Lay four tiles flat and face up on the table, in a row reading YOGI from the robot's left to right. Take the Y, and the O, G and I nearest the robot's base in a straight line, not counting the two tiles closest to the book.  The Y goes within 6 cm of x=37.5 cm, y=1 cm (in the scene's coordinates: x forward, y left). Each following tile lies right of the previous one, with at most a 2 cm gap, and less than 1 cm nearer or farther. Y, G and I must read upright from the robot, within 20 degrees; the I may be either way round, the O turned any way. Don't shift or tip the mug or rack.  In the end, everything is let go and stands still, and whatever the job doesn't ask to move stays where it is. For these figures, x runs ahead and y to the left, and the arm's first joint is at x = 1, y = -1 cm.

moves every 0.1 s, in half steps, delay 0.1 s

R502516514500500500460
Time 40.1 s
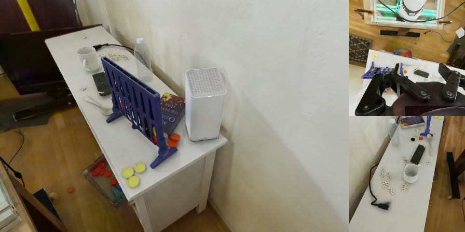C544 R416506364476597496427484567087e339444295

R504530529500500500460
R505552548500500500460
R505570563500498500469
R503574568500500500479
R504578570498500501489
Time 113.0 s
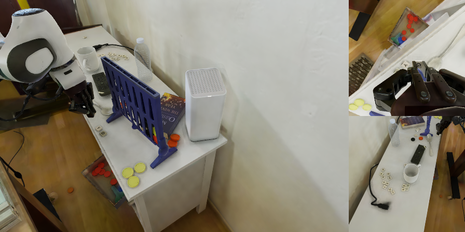C544 R423629385510599507511492599017e395464370

R536496417499552498490
R538498421501556497490
R535502429501556497490
R531506436499556498490
R529508446497556497490
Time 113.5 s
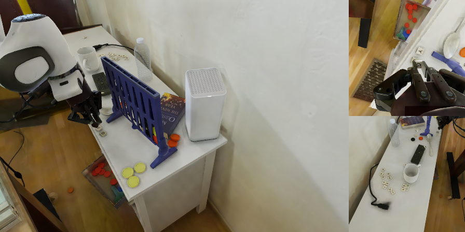C544 R432629372514599503544491589017e400465367

R529510455497556497490
R525516467497548497490
R522522475497542499490
R513520484496528502490
R506524489497518503490
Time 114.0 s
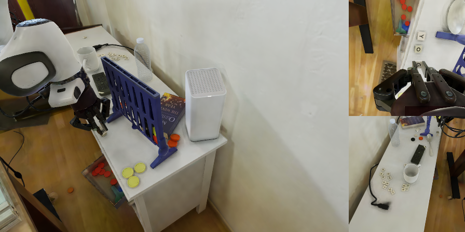C544 R437631367518598498567489573017e402467368

R499524494497510503490
R498526496497506503490
R498524496497506503490
R498524496497504503490
R498524496500504504490
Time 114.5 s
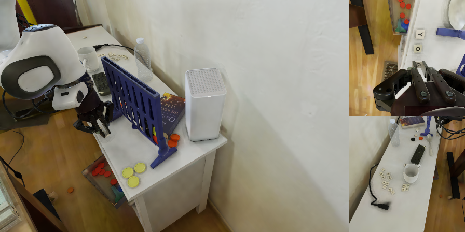C544 R438634367518598497569490572017e403470370

R498522496
R497516497
R496512495
R494508496
R494506496
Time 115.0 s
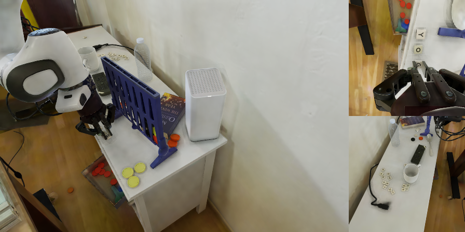C544 R439636367517598497569491572017e404473371

R494504496
R494504496
R496502495
R497502497
R497502497
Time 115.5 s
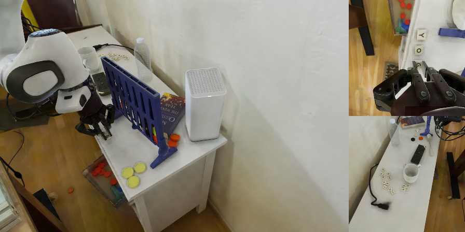C544 R439636367516599497570491571017e405473370

R497502497
R497502497
R497502497
R498500496
R498500496
R500500496
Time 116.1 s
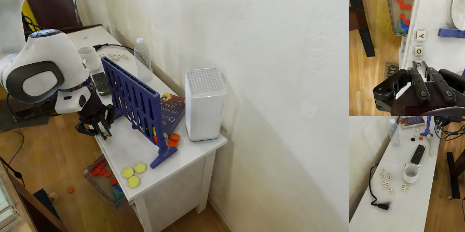C544 R438637367516599497571491570017e405473370

R500498496
hold
hold
hold
hold
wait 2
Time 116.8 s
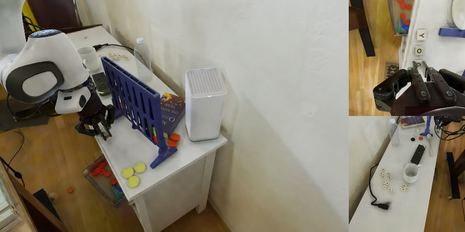C544 R438637367516599497570491570017e406473370

hold
hold
hold
R499504498
R499510498
R499512498
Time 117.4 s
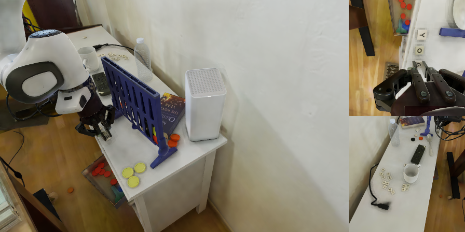C544 R438637367516599497570491571017e406473370

R502514499
R502512499
R504510500
R505508502
R505508502
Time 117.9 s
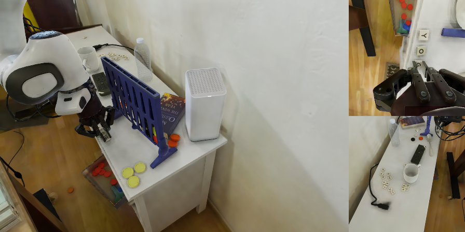C544 R438638366515599497570492571017e406474370

R505508502
R505508502
R505508502
R505508502
R503506501
R503504501
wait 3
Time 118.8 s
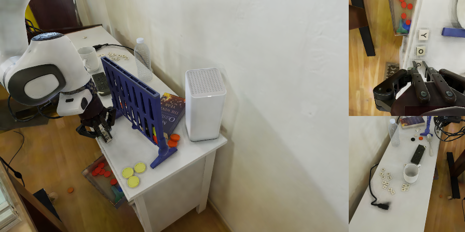C544 R438639366515599496570492571017e407474370

hold
R500500500499500498516
R500500500499500498516
R500500500499500498516
R499500503500500500509
hold
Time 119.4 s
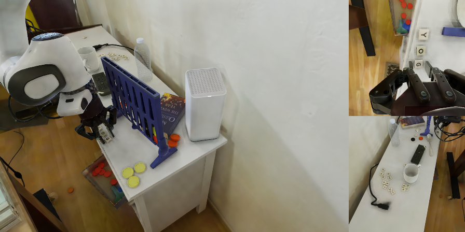C544 R438639366515599496570492571033e406474370

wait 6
R493480505
R489458509
R462446518501508497500
R438436522501518497500
R417434520501524497500
R409440531501530497500
